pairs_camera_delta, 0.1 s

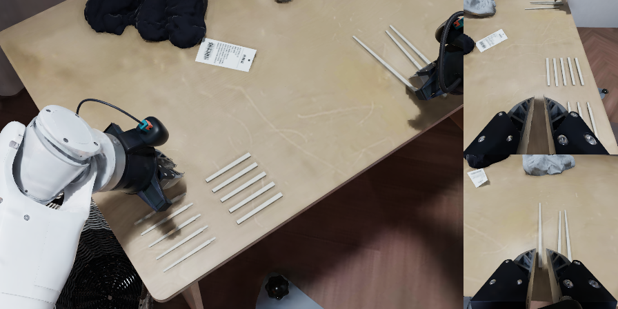R 319 -130 945, -36 -3 93, 78 -55 29, 17. L -93 26 847, 48 9 87, 56 73 -38, 18. Camera 820, 0 -46 -89

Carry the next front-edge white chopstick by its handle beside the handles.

R: position x=-1 y=+4 z=+7 grip=+1 | L: rotation rx=+0.0 ry=-0.1 rz=+0.1 grip=+1
